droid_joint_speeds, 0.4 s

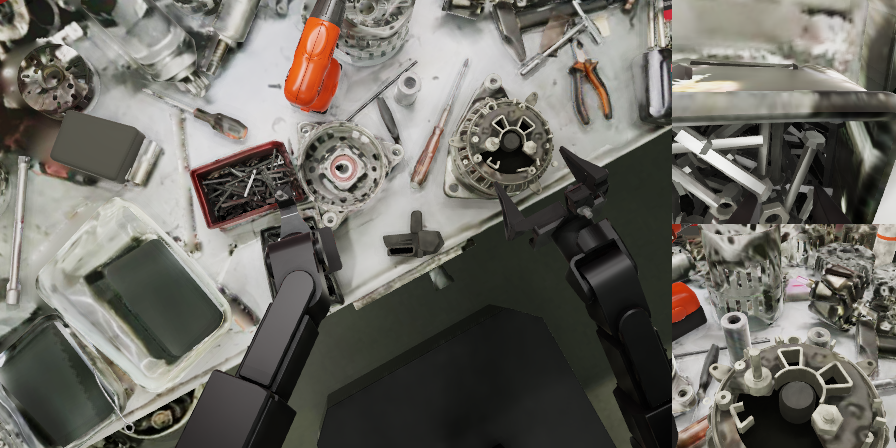R joints 1 4 -2 -114 -4 -1 42, 448 -227 187, 95 -1 -32, -1 -100 0, 99. L joints 61 -19 -89 70 85 37 -64, 499 97 42, 0 -8 -100, -21 -97 7, 22. Camera 455 74 1212, 6 -3 -100, -48 -88 0

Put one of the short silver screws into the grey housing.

[0.00, 0.00, 0.00, 0.00, 0.00, 0.00, 0.00, 0.01, 0.02, -0.01, 0.01, 0.00, 0.00, 0.00, -0.03, 0.77]
